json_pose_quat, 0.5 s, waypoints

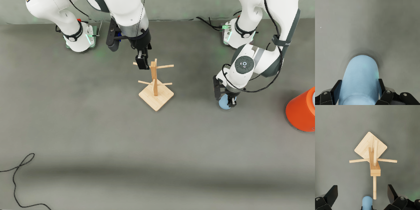R 407 -28 426, 0 15 -99, -100 9 1, 89. L 438 386 83, -2 14 -99, -100 -1 2, 67. Camera 831 29 1052, -35 -3 -94, 0 100 -3
{"right": {"position": [0.407, -0.028, 0.426], "rotation": [0.052, -0.674, 0.735, 0.056], "gripper": 0.089}, "left": {"position": [0.438, 0.386, 0.083], "rotation": [0.042, -0.710, 0.701, 0.055], "gripper": 0.067}}

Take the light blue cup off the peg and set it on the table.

{"right": {"position": [0.406, -0.027, 0.427], "rotation": [0.051, -0.677, 0.732, 0.055]}, "left": {"position": [0.436, 0.388, 0.079], "rotation": [0.046, -0.714, 0.696, 0.048], "gripper": 0.089}}
